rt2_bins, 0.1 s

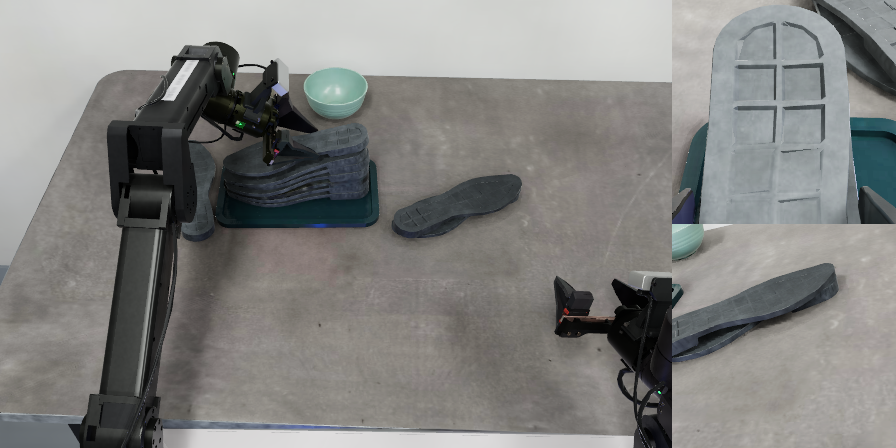R 235 -255 116, 93 26 -26, 19 -94 -29, 88. L 533 121 106, 8 -83 -54, -100 -8 -4, 57. Camera -318 63 822, 68 1 -73, 2 -100 0

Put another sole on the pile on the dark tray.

0 128 128 128 128 128 128 0 128 128 128 128 128 128 205
